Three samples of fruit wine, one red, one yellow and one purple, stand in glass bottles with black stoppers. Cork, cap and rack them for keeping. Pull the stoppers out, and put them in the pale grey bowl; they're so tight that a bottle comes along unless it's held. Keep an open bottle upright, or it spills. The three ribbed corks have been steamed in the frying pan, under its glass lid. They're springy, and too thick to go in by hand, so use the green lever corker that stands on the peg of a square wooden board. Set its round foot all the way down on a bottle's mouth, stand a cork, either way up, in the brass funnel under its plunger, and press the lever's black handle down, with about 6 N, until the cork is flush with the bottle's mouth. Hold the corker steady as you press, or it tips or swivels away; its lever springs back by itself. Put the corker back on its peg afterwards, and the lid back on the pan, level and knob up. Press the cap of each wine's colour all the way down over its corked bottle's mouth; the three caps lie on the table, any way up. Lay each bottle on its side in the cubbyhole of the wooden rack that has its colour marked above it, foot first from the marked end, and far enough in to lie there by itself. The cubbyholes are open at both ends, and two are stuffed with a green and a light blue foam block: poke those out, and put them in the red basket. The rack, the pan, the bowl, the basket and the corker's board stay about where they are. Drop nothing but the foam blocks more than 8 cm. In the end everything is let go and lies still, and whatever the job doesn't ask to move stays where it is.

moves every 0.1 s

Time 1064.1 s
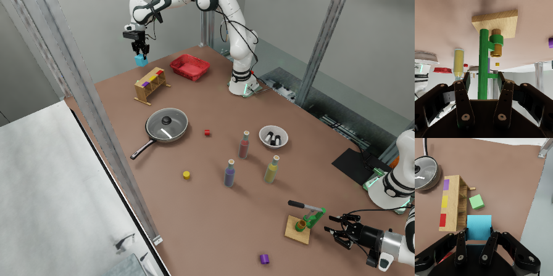C550 R390732627496595471414511549054e504631618 L621741343430546554440503420051e701612367

R591507558502505504490
R592508554502505504490
R595509550502505505490
R597509546503505505490
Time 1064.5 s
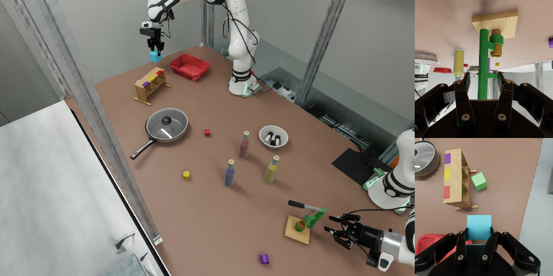C550 R411737646491596472417508555054e516622619 L621741343430546554440503420051e701612367

R598508540503505505490
R598508535503505504490
R594505527502504504490
R590503522502504505490
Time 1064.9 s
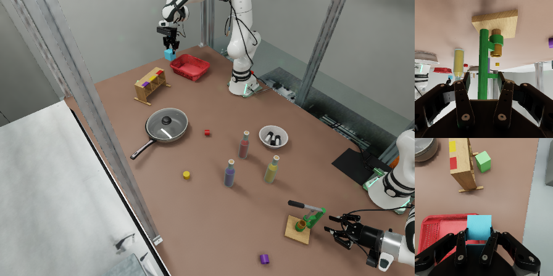C550 R435742660487596474420505560054e527616618 L621741343430546554440503420051e701612367

R580501514502504505490
R572500509503503505490
R558506502503502504490
R547512498502502503490
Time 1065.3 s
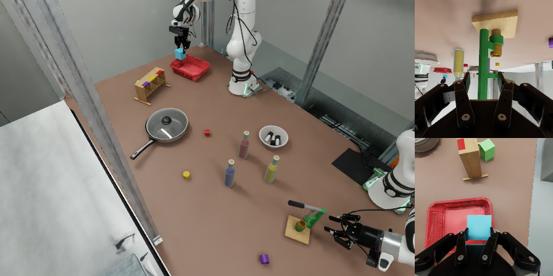C550 R452744666483596476422502563054e534613615 L621741343430546554440503420051e701612367

R533526494502501503490
R524537493
R518542493
R514545494
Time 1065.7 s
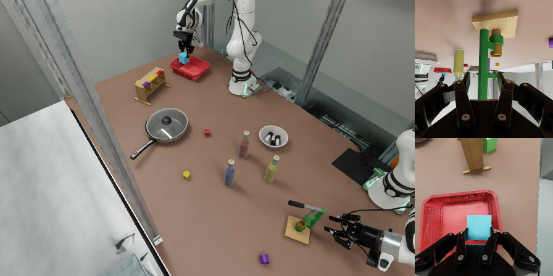C550 R457754666481596478423500564054e533614617 L621741343430546554440503420051e701612367

R510537494
R507528494
R506514494
R505503495
